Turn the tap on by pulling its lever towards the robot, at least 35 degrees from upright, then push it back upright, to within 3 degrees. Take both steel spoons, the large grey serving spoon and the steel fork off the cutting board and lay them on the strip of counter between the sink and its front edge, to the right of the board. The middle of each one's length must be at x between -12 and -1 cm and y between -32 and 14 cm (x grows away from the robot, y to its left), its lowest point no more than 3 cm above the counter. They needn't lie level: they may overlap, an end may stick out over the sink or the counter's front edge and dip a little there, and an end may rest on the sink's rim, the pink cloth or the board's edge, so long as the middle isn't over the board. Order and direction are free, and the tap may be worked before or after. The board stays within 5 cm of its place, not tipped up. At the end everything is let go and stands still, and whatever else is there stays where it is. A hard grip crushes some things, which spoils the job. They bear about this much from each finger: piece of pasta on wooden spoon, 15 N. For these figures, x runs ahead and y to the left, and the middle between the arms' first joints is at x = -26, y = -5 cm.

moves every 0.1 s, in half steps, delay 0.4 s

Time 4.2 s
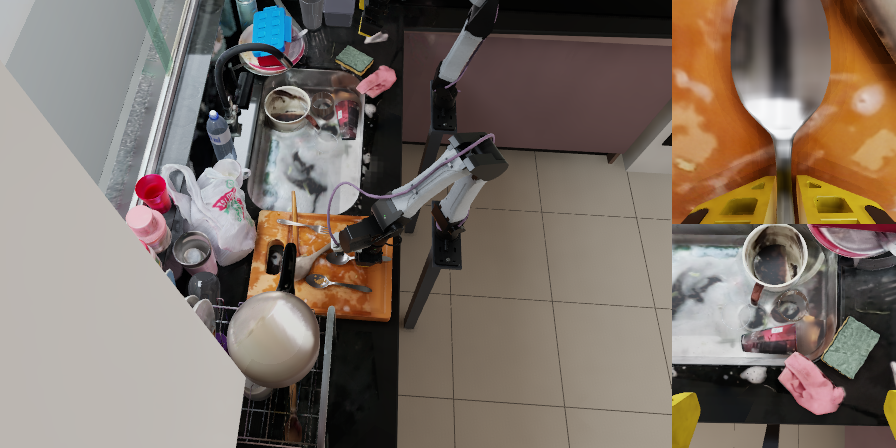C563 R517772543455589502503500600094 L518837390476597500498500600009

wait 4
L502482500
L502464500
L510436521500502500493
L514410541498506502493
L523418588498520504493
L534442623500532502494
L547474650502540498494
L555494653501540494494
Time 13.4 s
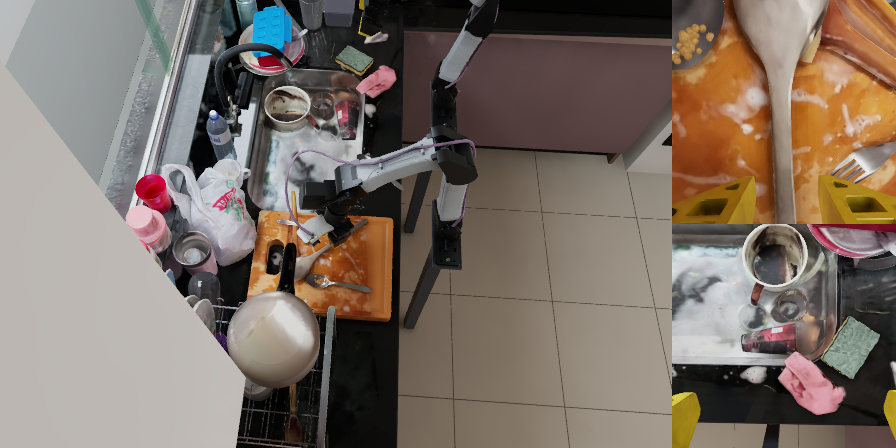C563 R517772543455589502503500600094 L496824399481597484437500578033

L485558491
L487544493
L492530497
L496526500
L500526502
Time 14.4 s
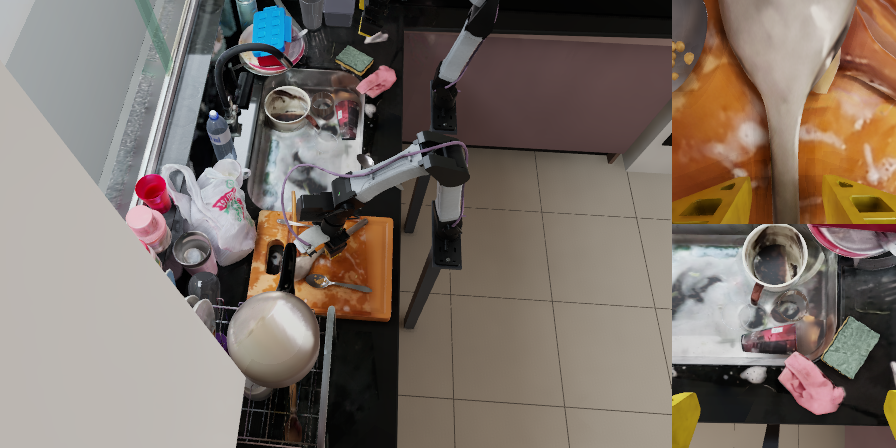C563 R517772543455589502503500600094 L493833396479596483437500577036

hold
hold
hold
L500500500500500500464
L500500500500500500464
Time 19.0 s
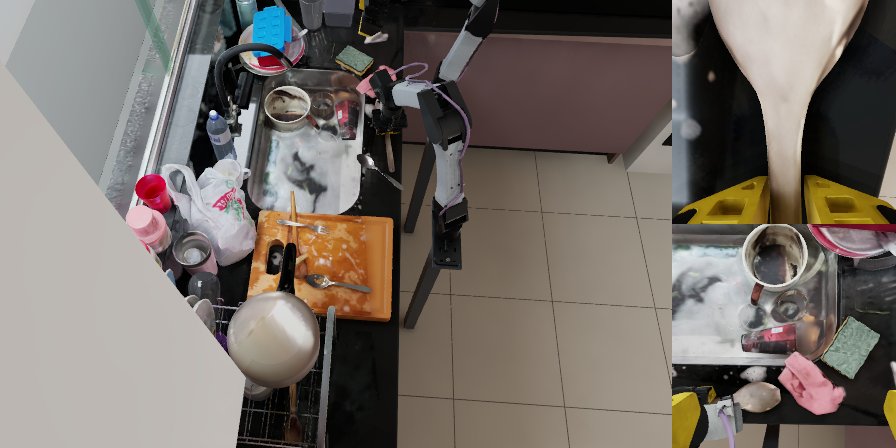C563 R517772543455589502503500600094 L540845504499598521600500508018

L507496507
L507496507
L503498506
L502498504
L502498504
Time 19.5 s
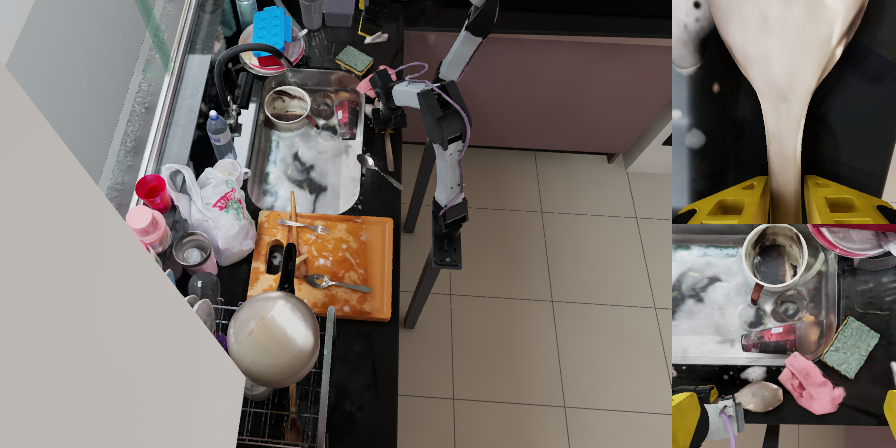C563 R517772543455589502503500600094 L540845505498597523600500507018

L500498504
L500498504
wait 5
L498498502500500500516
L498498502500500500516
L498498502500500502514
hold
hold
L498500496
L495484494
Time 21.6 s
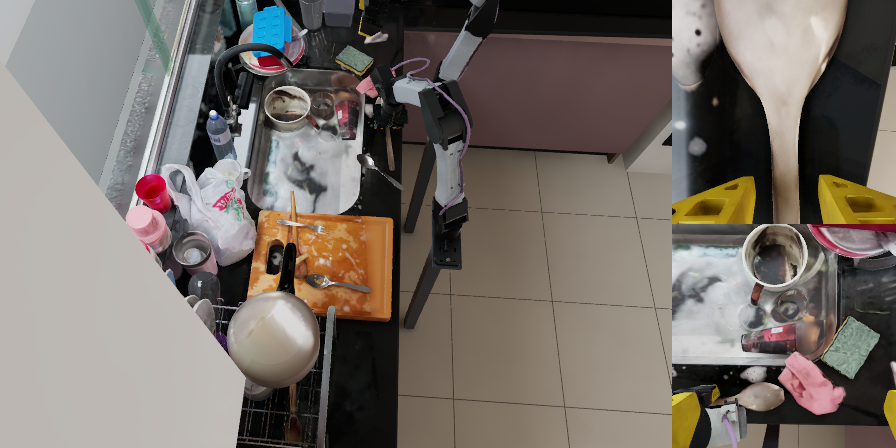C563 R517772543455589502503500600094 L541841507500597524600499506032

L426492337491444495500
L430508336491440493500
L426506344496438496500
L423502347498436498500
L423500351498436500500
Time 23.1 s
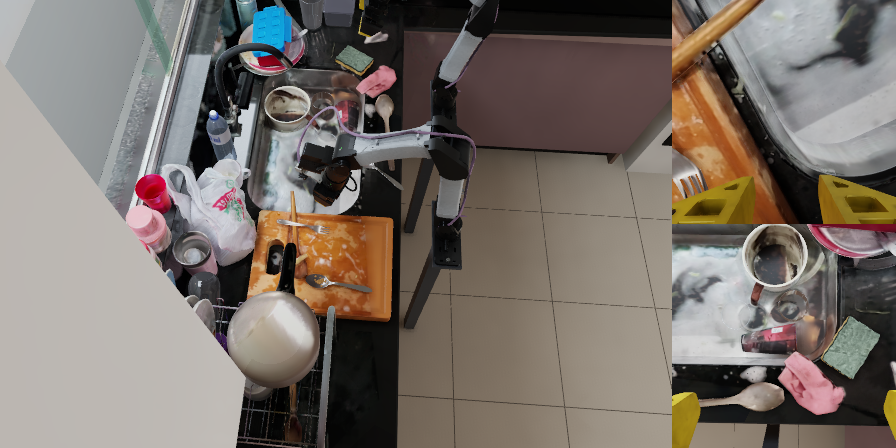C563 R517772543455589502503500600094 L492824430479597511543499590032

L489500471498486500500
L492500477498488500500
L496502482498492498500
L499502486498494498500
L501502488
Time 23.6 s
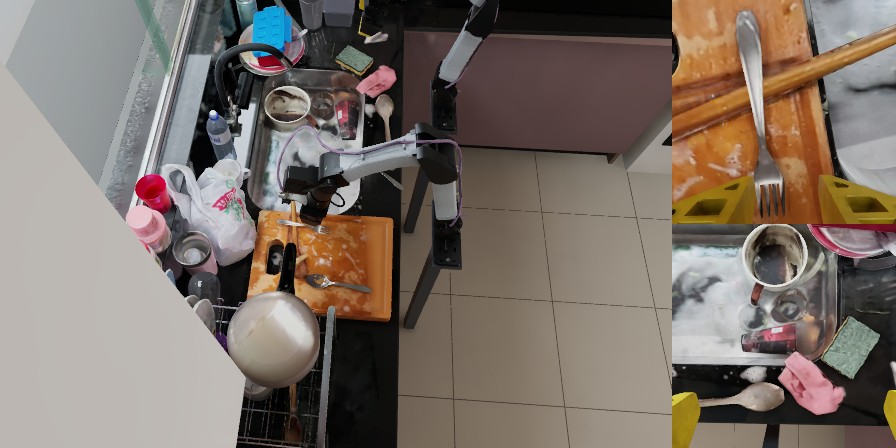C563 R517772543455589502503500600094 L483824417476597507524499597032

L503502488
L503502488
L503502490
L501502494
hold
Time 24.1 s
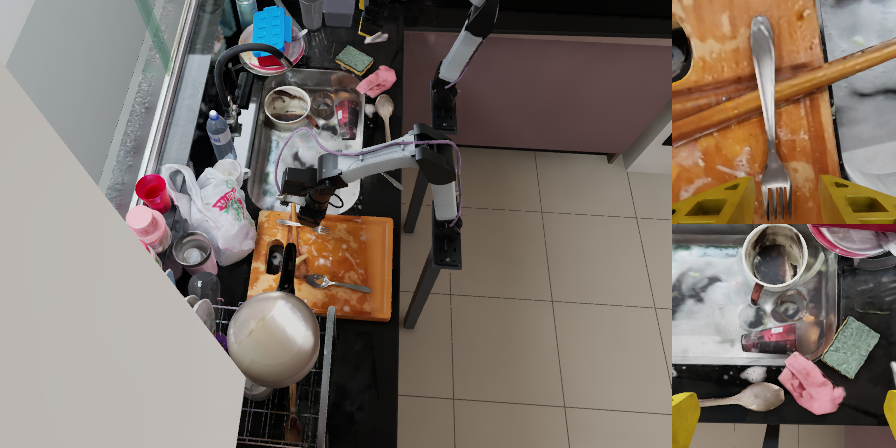C563 R517772543455589502503500600094 L482824416476597506522499598032

hold
hold
hold
hold
L498508500500500500496
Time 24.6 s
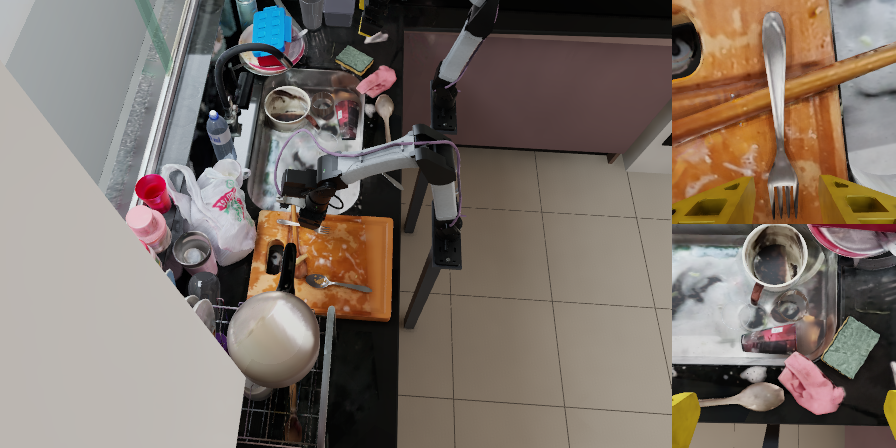C563 R517772543455589502503500600094 L482825415476597505520500598032

L496520498
L490538499500498500500
L486554497
L486562497
L488564497500496500500
L490546497
L490532499
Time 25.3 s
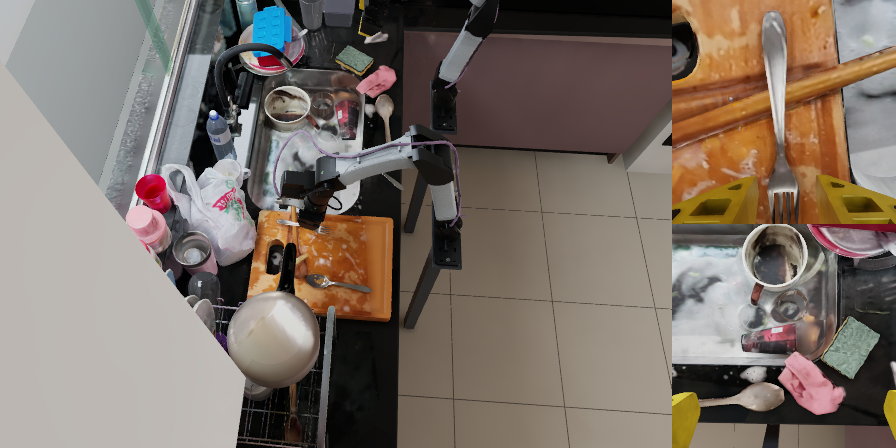C563 R517772543455589502503500600094 L482827415477597505519500598029

L494518499
L498512498
L502512500
L506514499
L506514499
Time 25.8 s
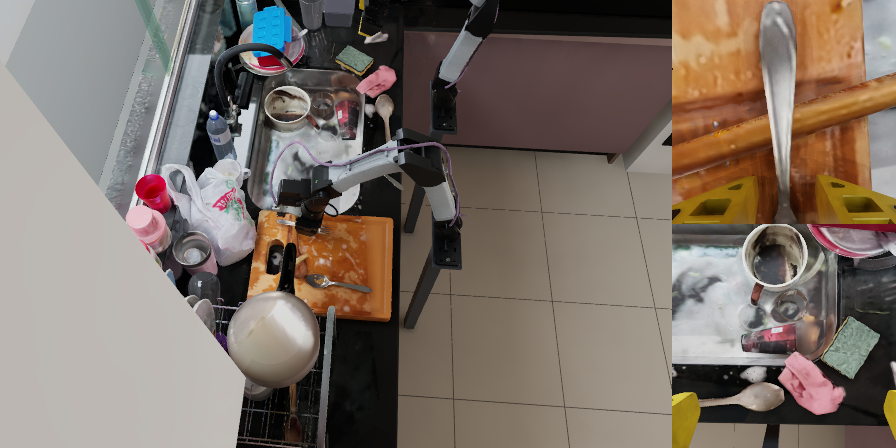C563 R517772543455589502503500600094 L479835415477597505518500598029

L508514499
L506510499
L502506500
hold
hold
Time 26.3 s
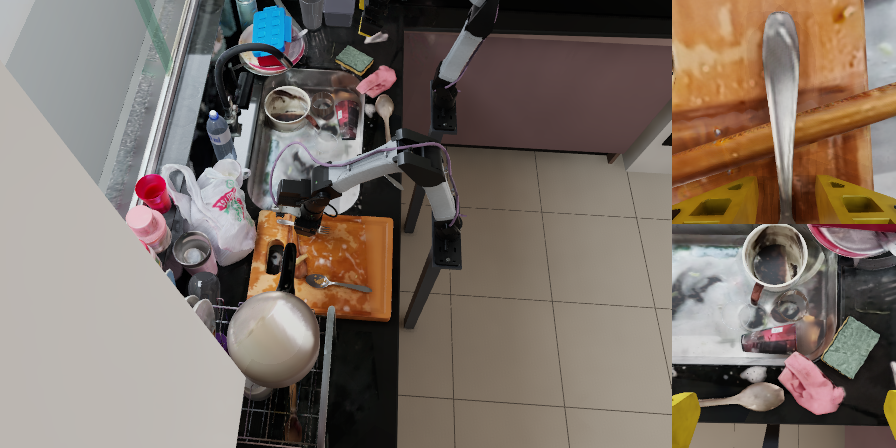C563 R517772543455589502503500600094 L479836415476597504518500598029

hold
hold
L502504500
L502504500
L504504500
L504504500
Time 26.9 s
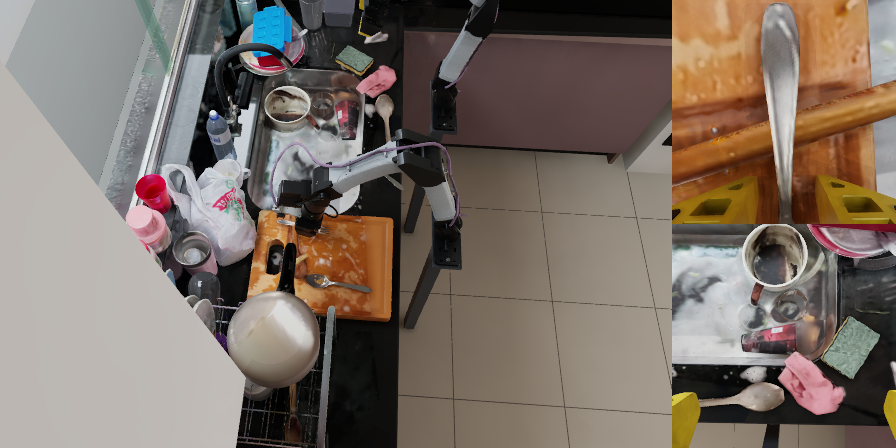C563 R517772543455589502503500600094 L479837415476597504518500598029

L504502500
L504504500500500500471
L504504500500500500471
L507502505504502498490
L509504505502502496494
L509504505502502496494
L509504505502502496494
L509504505
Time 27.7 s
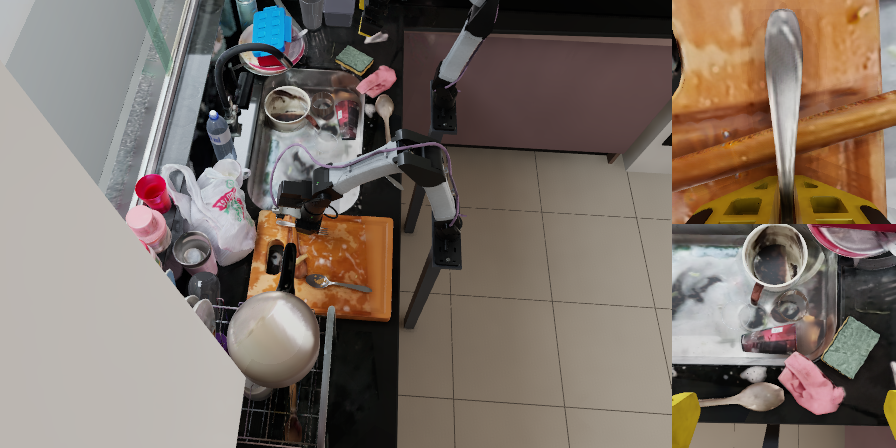C563 R517772543455589502503500600094 L478836414474597503517501599007

L509504505
L509504505
L509504505
L508504503
L508504503
L508504503
L508504503
L508504503
L508504501
L508504503
L508504503
L508504503
L506502501
L506502501
L506502501
L504502502
L504502502
L504502502
L504502502
L504502502
L504502502
L504502502
L504502502
L504502502
L506484501
L506468501
L526440503
L543412506
L580410514498512504494
L601414524497522512494
L622436536497532514494
L621450542498538516494
L612460553498540518494
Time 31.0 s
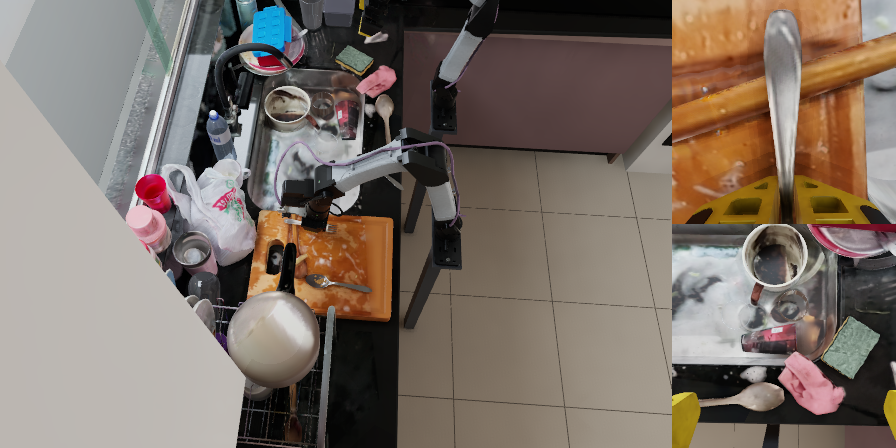C563 R517772543455589502503500600094 L486834415482598506517498598007

L607464562498540520494
L591466585500540520494
L578468601500538520494
L551486610500532518494
L531504607502522516494
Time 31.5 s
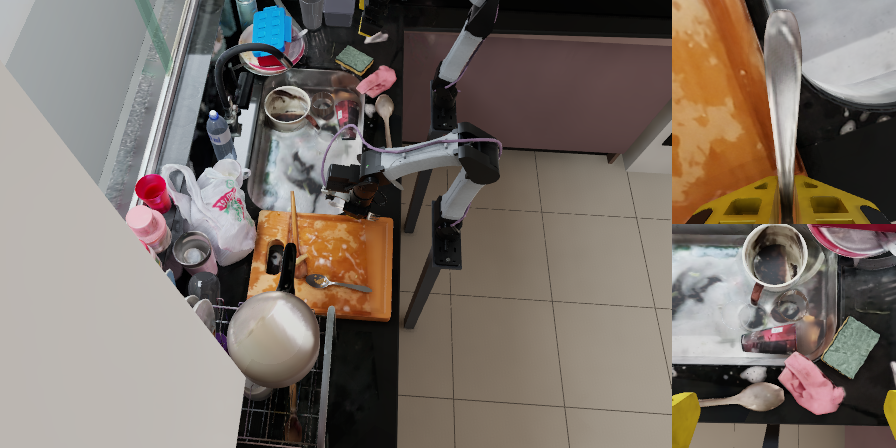C563 R517772543455589502503500600094 L517828424486598510537496593007

L502530580502506518494
L478548560504494522494
L460554538506486523494
L447550531509486527494
L439530532513490531494
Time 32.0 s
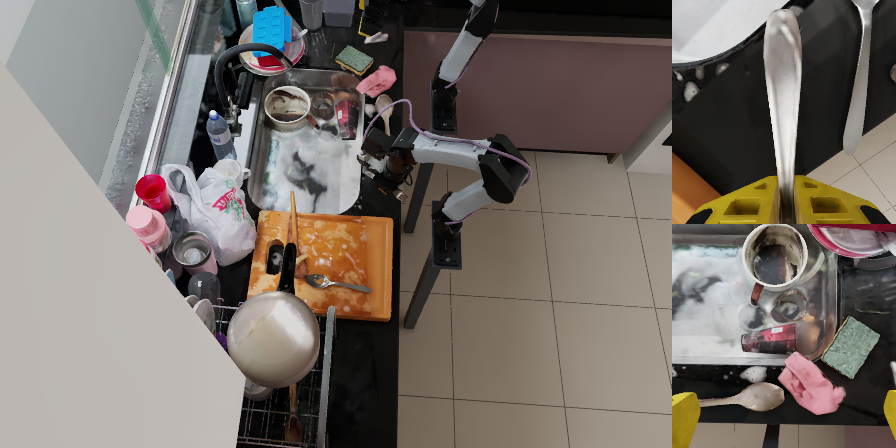C563 R517772543455589502503500600094 L538830445491599514566495575007

L437514534513494531494
L444498528511494527494
L456492520506494521494
L456492520506496521494
L456492520506496521494
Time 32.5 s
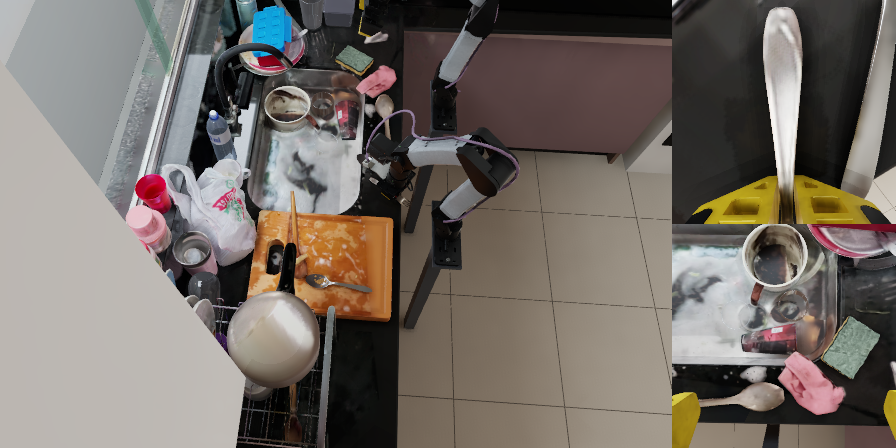C563 R517772543455589502503500600094 L541845448491599512564496577007

L456492520506496521494
L456492520506496521494
L456492520506496521494
L456492520506496521494
L456492520506496521494
L456492520506496521494
L456492518506496521494
L456492520506496521494
L456492520506498521494
L500500500500500500494
hold
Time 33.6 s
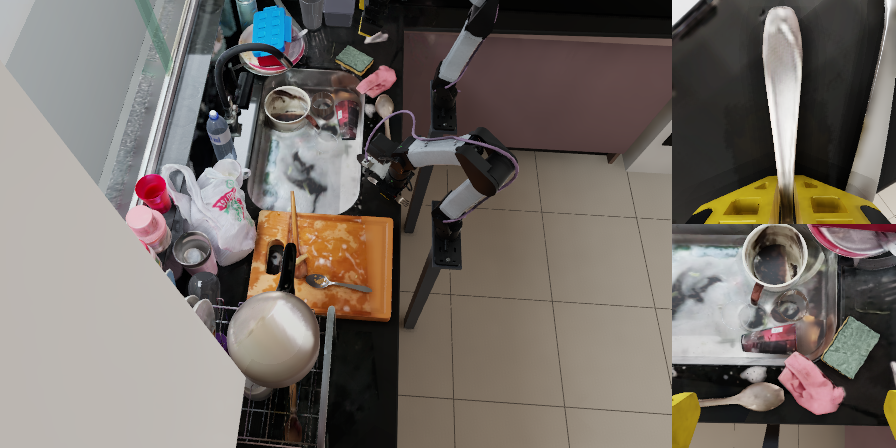C563 R517772543455589502503500600094 L540845448490599513563496578007

hold
L496500500
L496500500500500502522
L496500500500500502522
L494500501498500502517
L487502491495498507500
L487502491495498507500
L487502491495498507500
L487484489495498507500
L487466489495498507500
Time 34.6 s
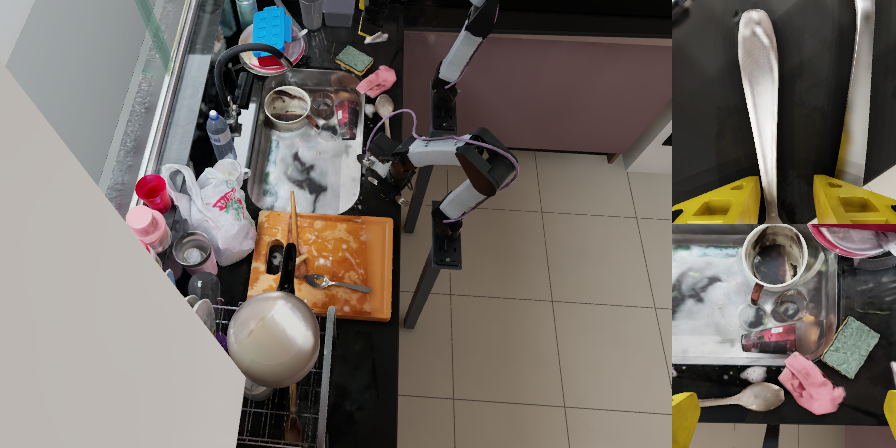C563 R517772543455589502503500600094 L541845450493598516564492576027

L487424487495498507500
L481382488495498509500
L453354472502496518500
L442352445502494520500
L439398393500484516500
L438434363495482513500
L433464350495480515500
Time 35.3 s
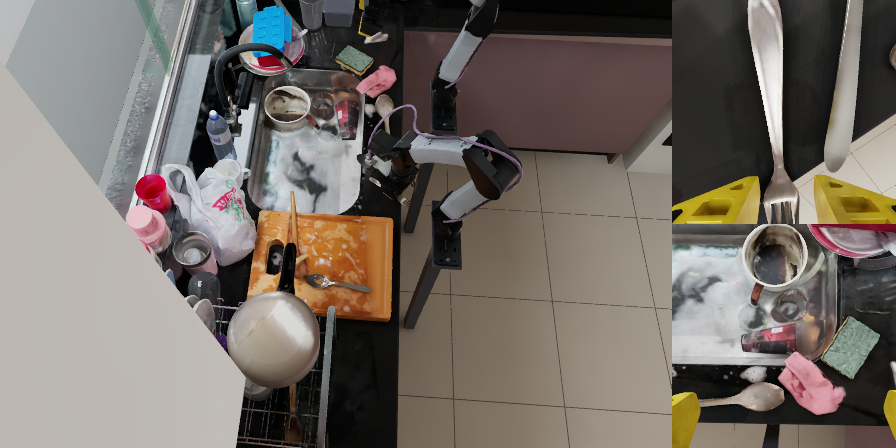C563 R517772543455589502503500600094 L543837447497599512563493577027

L423470355498486520500
L409472356498488524500
L399472353495488529500
L391470348493488531500
L388470342489486533500
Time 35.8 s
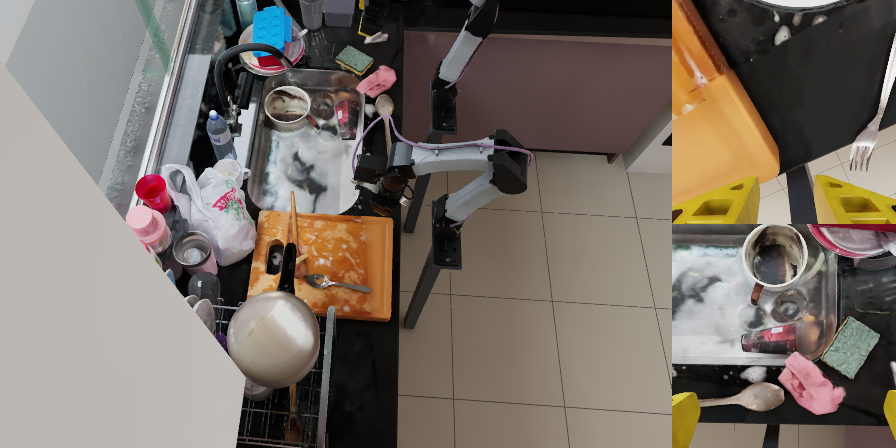C563 R517772543455589502503500600094 L534825423493599511543493590027

L388470340487484531500
L392470342485484532500
L407468369485488528500
L423466393484490526500
L440464424484494522500
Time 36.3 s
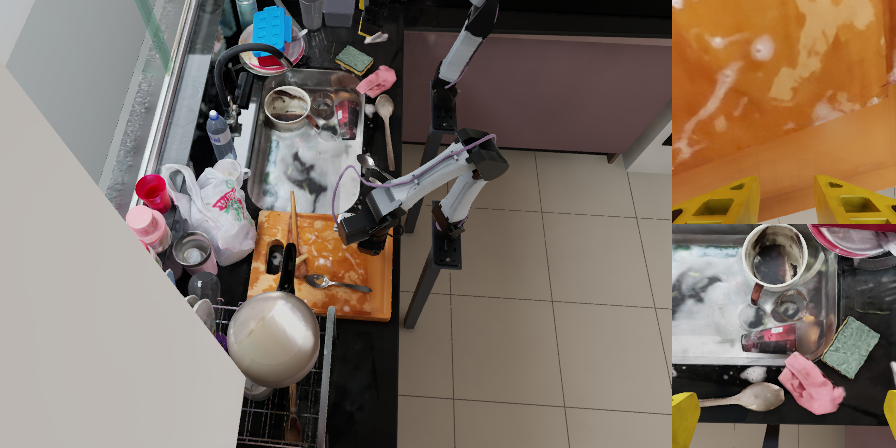C563 R517772543455589502503500600094 L522827395489599513525490596027

L450464441486496519500
L457466454486498517500
L462466462486500517500
L466466465486500517500
L467466467486500517500
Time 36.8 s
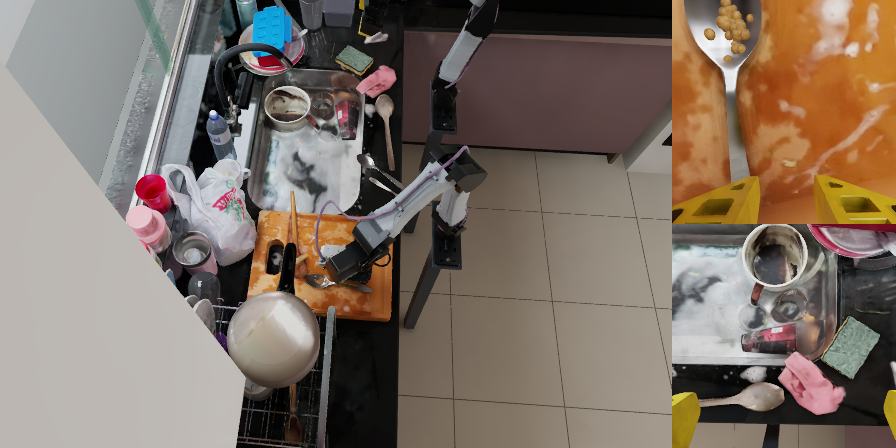C563 R517772543455589502503500600094 L512828376483598511515492599027

L466466465485500516500
L467466467485500516500
L471470471487500513500
L484482479491500509500
L493490489494500505500
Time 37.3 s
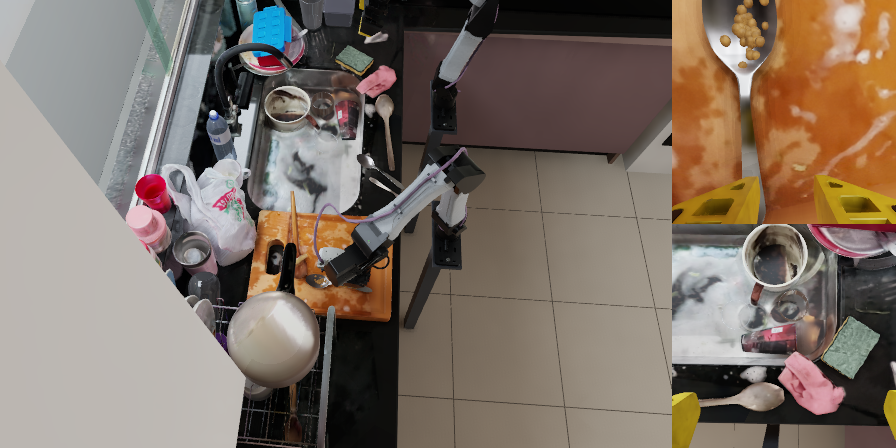C563 R517772543455589502503500600094 L511827375481598510514492599027

L499494494
L500494498
L500494498
L500494498
L500494498
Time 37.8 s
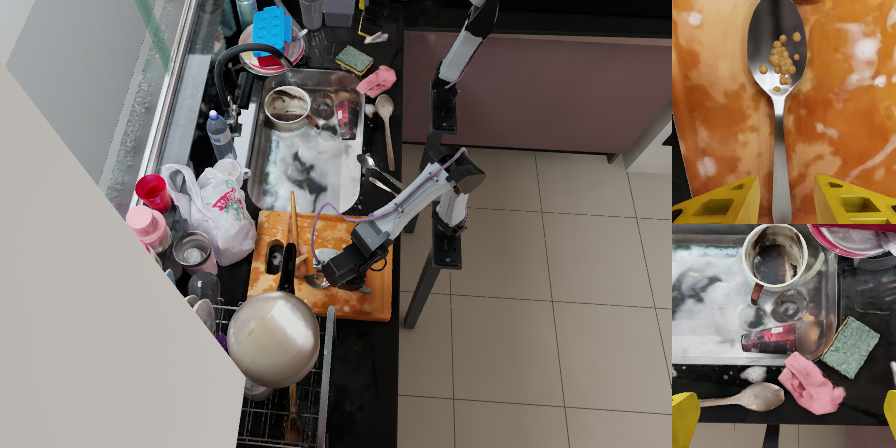C563 R517772543455589502503500600094 L507824371475597506515498599027

L502496500
L502496502
hold
hold
hold
hold
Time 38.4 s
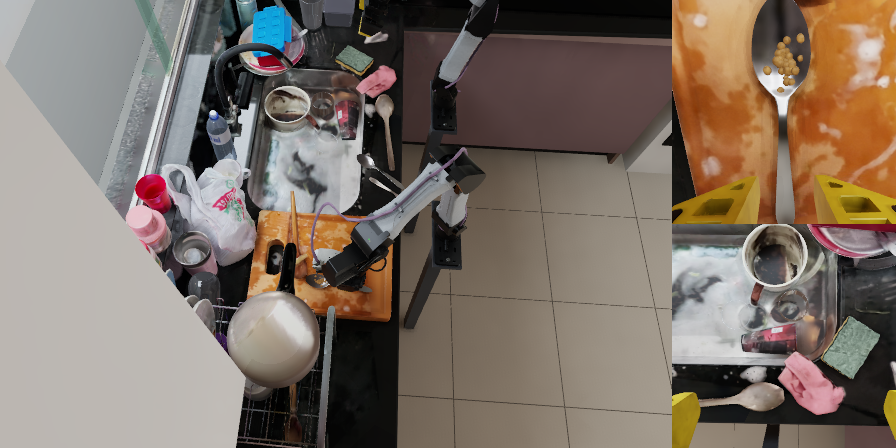C563 R517772543455589502503500600094 L507824371475597505515499599027

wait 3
L500514502
L496524502
L492544503
L490562503502502496500
L488572501
L484578500
L486564501
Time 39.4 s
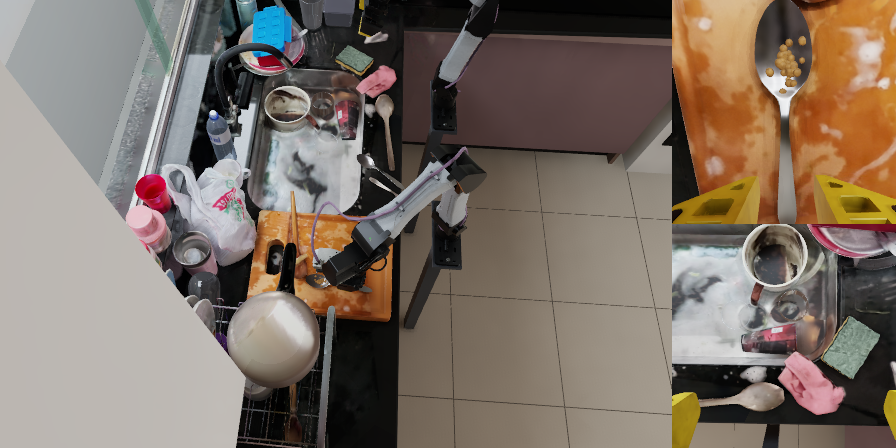C563 R517772543455589502503500600094 L506824371474597504515500599027

L488550503
L492534503
L496528504
L499528506
L501528508503498494500
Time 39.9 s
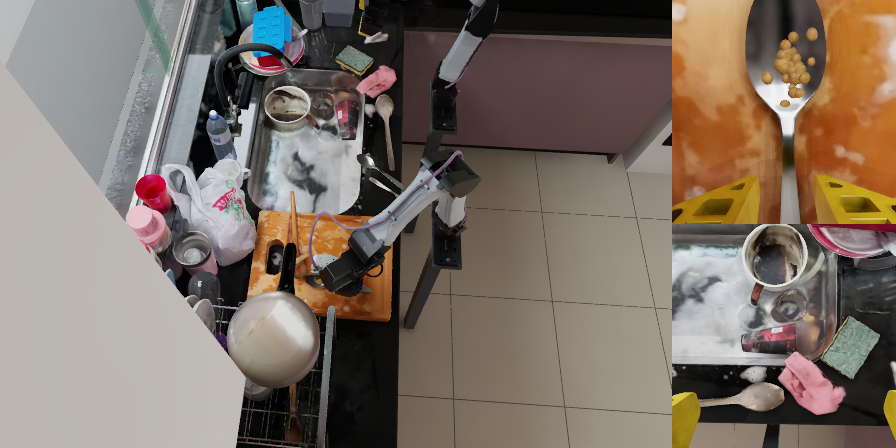C563 R517772543455589502503500600094 L505833370475597504516500599027

L503528508503498494500
L505524508503498494500
L504514504
L500504500
hold
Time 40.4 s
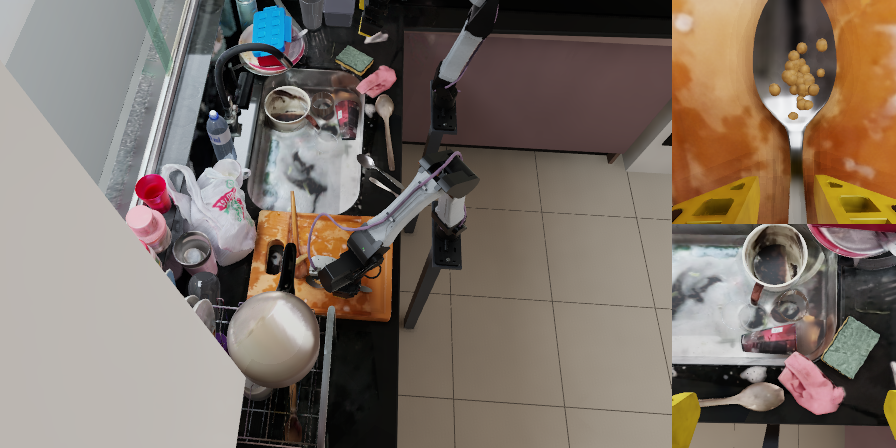C563 R517772543455589502503500600094 L504834370474597503516501599027

hold
L500500502500502500473
L500500500500502500473
L500500500500502500490
L500500500500502500493
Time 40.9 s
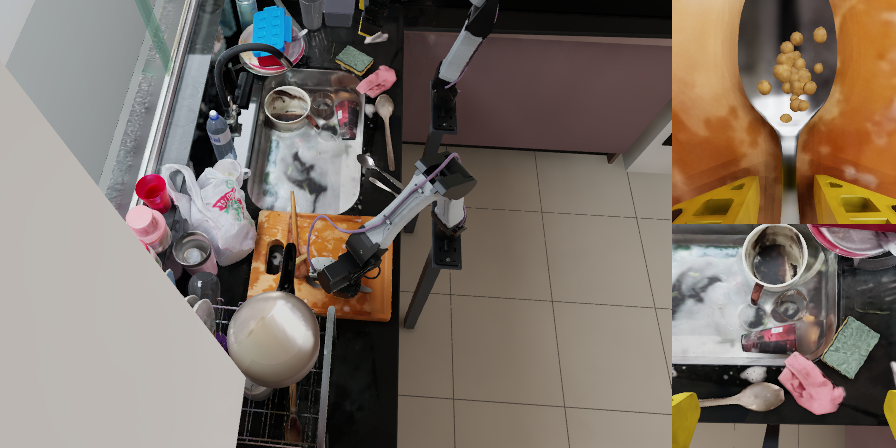C563 R517772543455589502503500600094 L504837371476597504515499599027

L500500500500502500493
L500500500500500500493
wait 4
L502482500
L502464500
L514436521500502500493
L522410540500504502493
L539414587498516504493
L552430621498524504493
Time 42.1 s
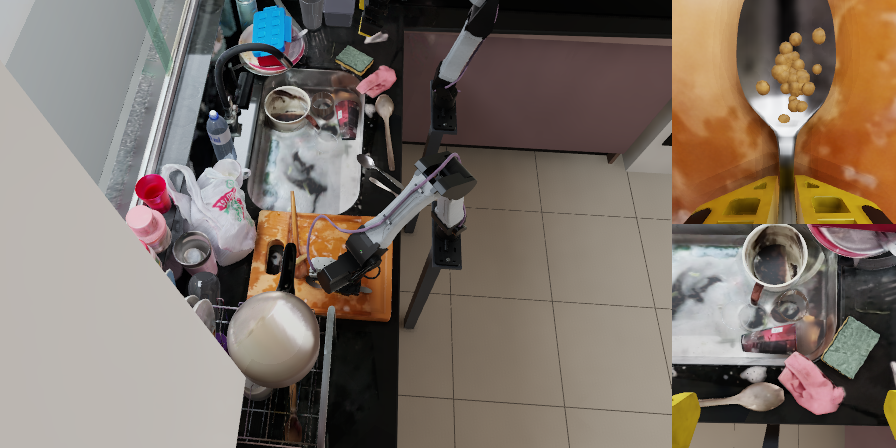C563 R517772543455589502503500600094 L505836371477597505515499599008

L569462648500530502493
L580486657502530496493
L577494651502530498493
L571490648500528500493
L568492642500524502493
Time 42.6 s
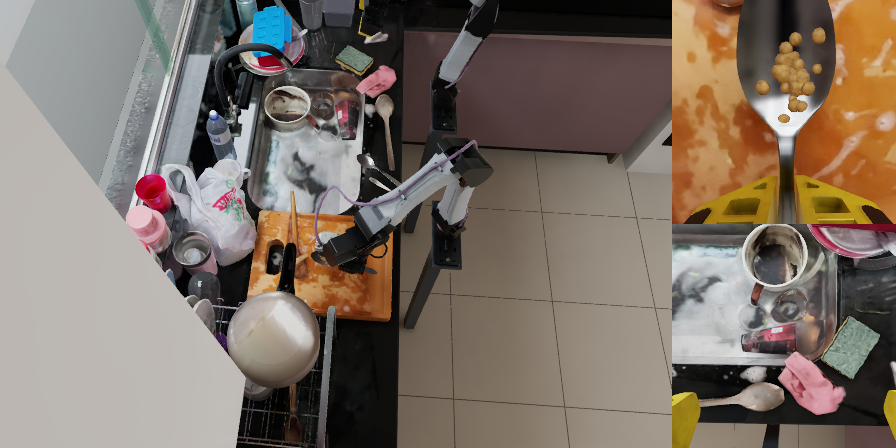C563 R517772543455589502503500600094 L509825385476597506526500597008

L568494640500522500493
L562512622502514500493
L555528605500508500493
L535552567
L512562543501488506493
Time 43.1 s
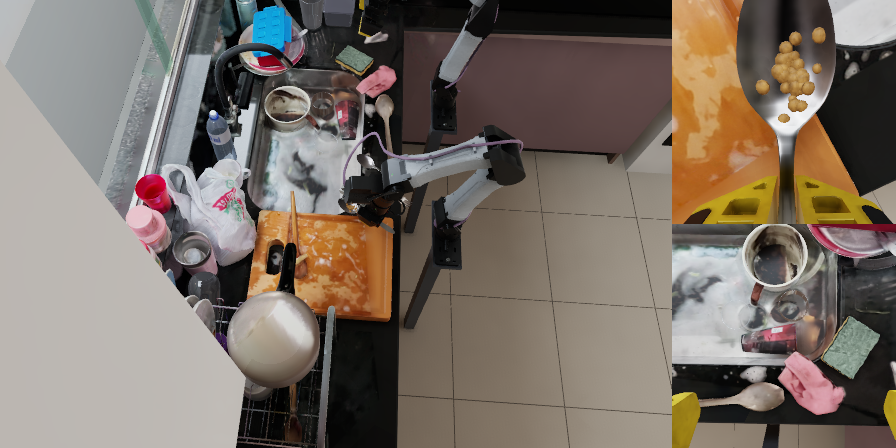C563 R517772543455589502503500600094 L524825419480597513554500584008

L492560519503482510493
L481556510503484512493
L475538509505488514493
L473526509505492514493
L475514509505494514493
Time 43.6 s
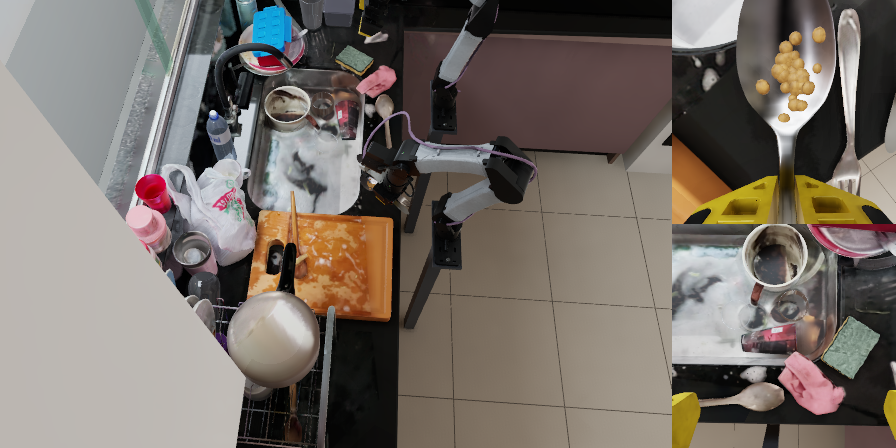C563 R517772543455589502503500600094 L536835437487598514564498577008

L479510506505496512493
L482506504503496508493
L486504503503496506493
L488502503503496506493
L490498501503496506493
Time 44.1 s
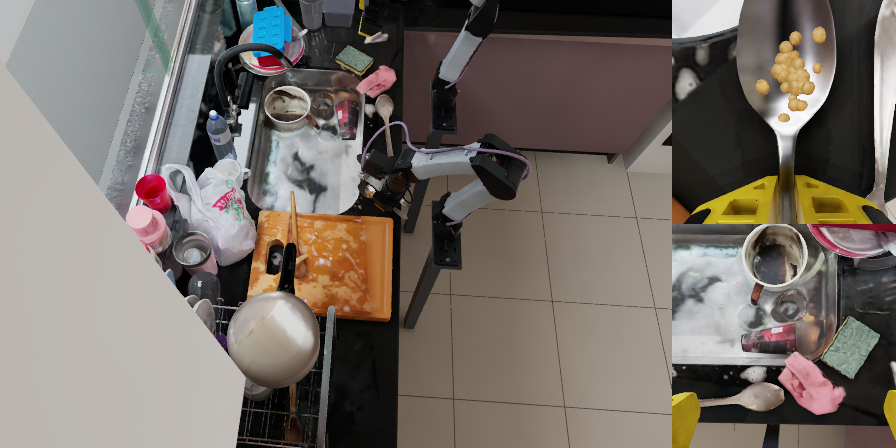C563 R517772543455589502503500600094 L536844438484598514561499580008

L492498501503496506493
L492496501501496506493
L492496501
L492496499
L494496501
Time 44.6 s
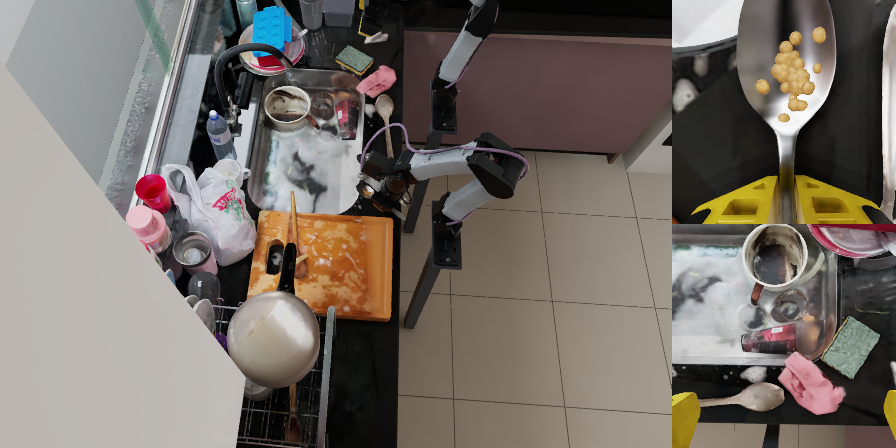C563 R517772543455589502503500600094 L535845438483597514561499580008

L496496500
L496496500
L498496500
hold
hold
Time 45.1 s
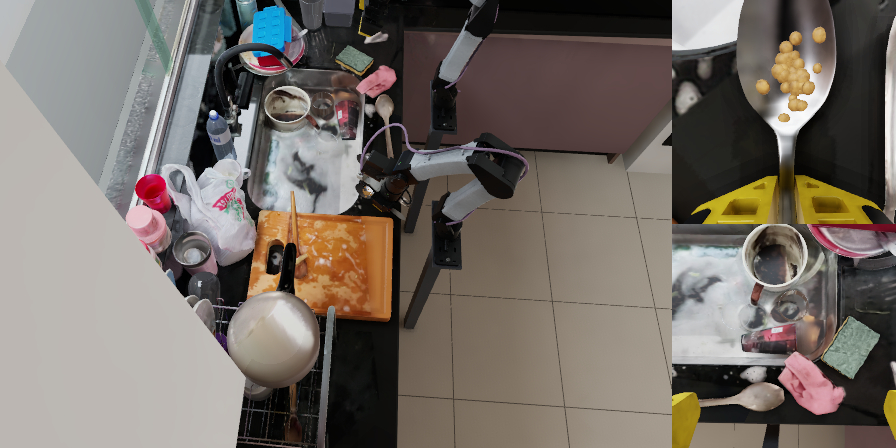C563 R517772543455589502503500600094 L534845438482597514559499580008

hold
hold
R492506499500498502460 L500500500500502498517
R483512496500498504460 L500500500500502498517
R459528488499494508460 L500500500500502498513
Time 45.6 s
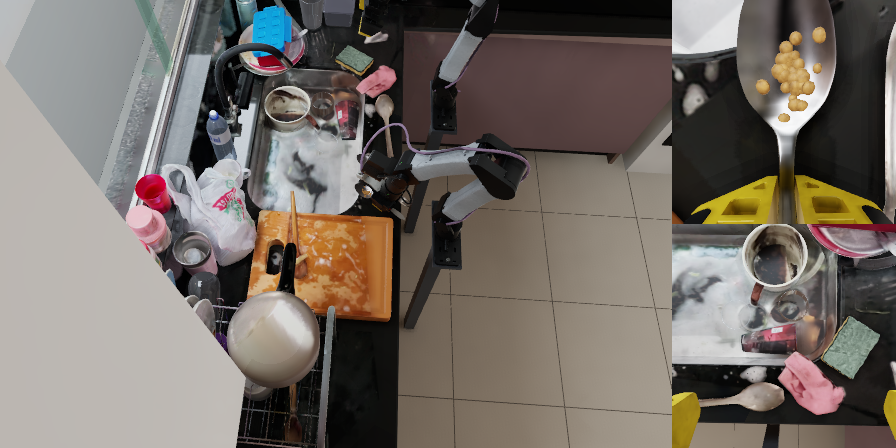C563 R517772543455589502503500600094 L534844438480597515559500581008

R438540482497490514474
R407554473496488522484
R384560469495486529500
R368560467493484535500 L500492500
R358560468494484539500 L500482500
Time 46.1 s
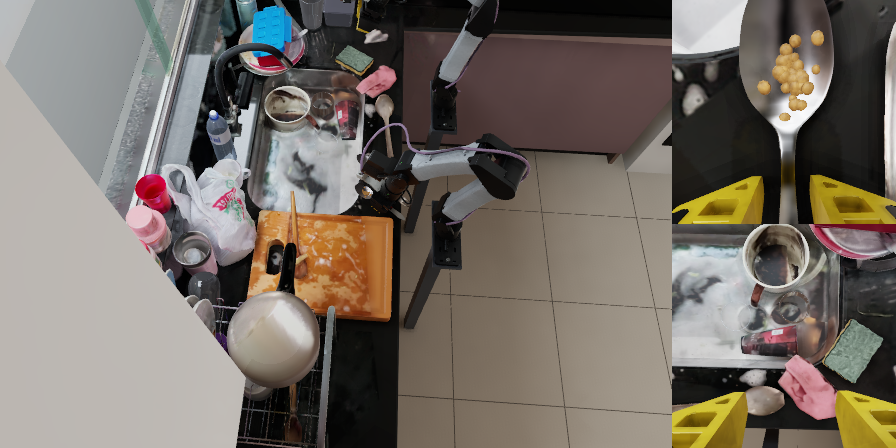C563 R515775543455589501501500600039 L534844438480597515559500581023

R354558466494484541500 L498456502
R352554462494482541500 L498434502
R349546461492482543500 L498412502
R351544458492482543500 L506406497
R353540456492482543500 L514408495
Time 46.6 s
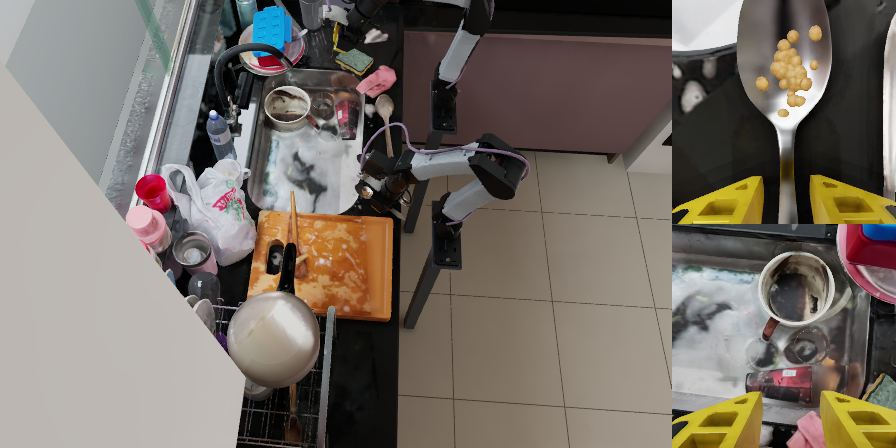C563 R497792537446584494492502600029 L534844438482597514560500580023

R353538452492480543500 L519412492497500494500
R354534450492480543500 L521416492497500492500
R354528448492480541500 L519420490497500492500
R352514444492480543500 L519440490497500492500
R348498443493480547500 L519458492497500494500
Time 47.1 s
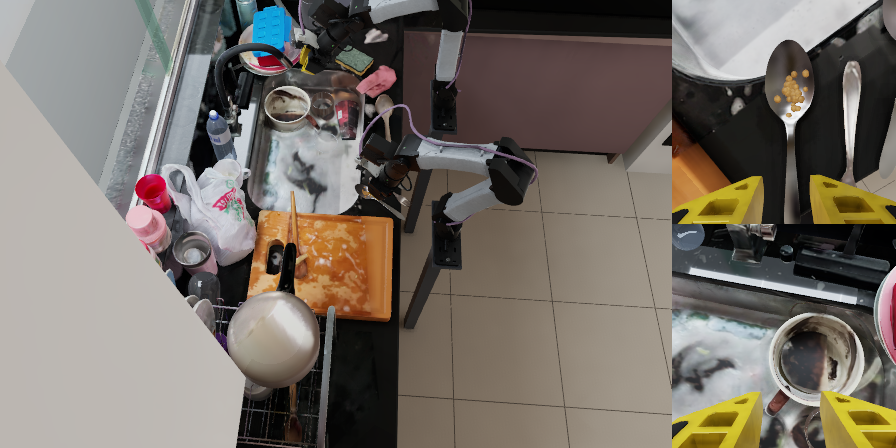C563 R472807531434573485481503598029 L531826440478596516560501580023

R368488449494482543500 L519482492497500492500
R391486455494486537500 L514490495
R431480469495490527500 L508492497
R460478478496492519500 L504492500
R478478484497494512500 L500492500
